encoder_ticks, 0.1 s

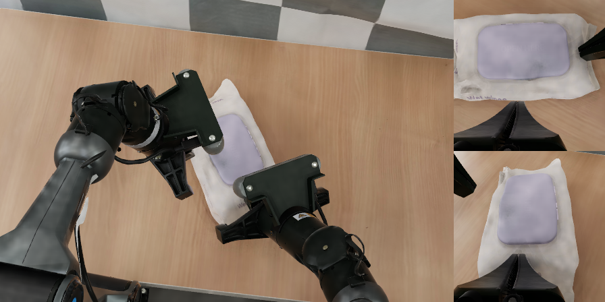R joints 21 55 -9 68 17 -66, 181 -22 75, 53 50 -68, 52 -83 -19, 0. L joints -6 71 -42 -20 56 68, 223 80 107, 18 -31 -93, -88 -48 -1, 0. Camera -123 -28 956, 39 5 -92, 14 -99 0
2281,2673,1945,2816,2246,1294,0,1983,2861,1570,1819,2680,2822,0

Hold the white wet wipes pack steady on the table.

2290,2686,1970,2865,2219,1248,0,1981,2865,1566,1809,2688,2824,0
